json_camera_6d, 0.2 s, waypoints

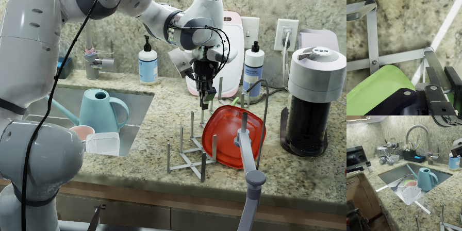R 96 -34 1423, 0 85 53, -27 -51 82, 13. Camera 965, 0 -85 -53
{"arm": {"position": [0.096, -0.034, 1.423], "rotation": [-0.964, 0.139, -0.228, -0.267, -0.510, 0.818], "gripper": 0.013}}

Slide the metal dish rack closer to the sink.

{"arm": {"position": [0.095, -0.037, 1.422], "rotation": [-0.964, 0.140, -0.227, -0.267, -0.510, 0.818], "gripper": 0.000}}
